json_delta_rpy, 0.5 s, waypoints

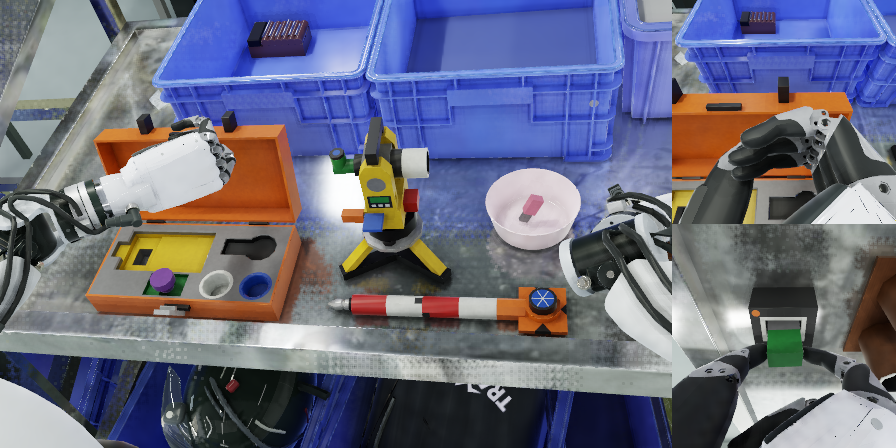R 505 -358 51, -5 -37 -93, 99 -13 0, 23, tips 14 102 190, 12 156 200, -3 112 149, -21 118 147, -39 122 154. L 636 150 187, 82 -8 -56, -10 -99 0, 0, tips 74 121 176, 66 149 181, 66 116 142, 83 113 134, 100 129 128. Camera 3 -176 721, 66 21 -72, 10 -98 -19

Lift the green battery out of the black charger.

{"right": {"position": {"x": 0.7, "y": 0.6, "z": 31.8}, "rotation": {"roll": -0.1, "pitch": -0.1, "yaw": 0.0}, "grip": 0.00, "thumb": {"thumb_x": 0.0, "thumb_y": -0.2, "thumb_z": 0.0}}, "left": {"position": {"x": 0.1, "y": -0.1, "z": -0.2}, "rotation": {"roll": 0.0, "pitch": 0.0, "yaw": 0.1}, "thumb": {"thumb_x": 0.0, "thumb_y": -0.6, "thumb_z": 0.2}, "index": {"index_x": 0.1, "index_y": 0.4, "index_z": 0.2}}}
